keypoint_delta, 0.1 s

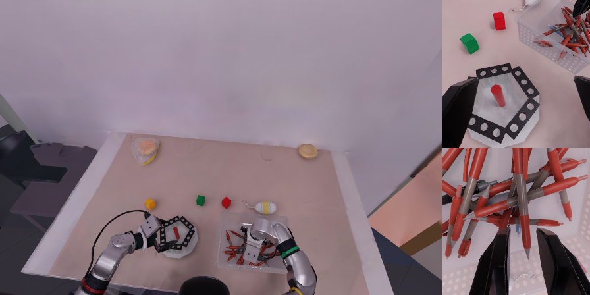R 116 907 360, -15 98 14, -95 -19 26, 23. L -174 801 347, 72 51 48, 57 -2 -82, 84. Camera 991, 1 73 69, 100 -1 0

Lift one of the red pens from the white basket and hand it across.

R497515502497499500505501496 L500500500
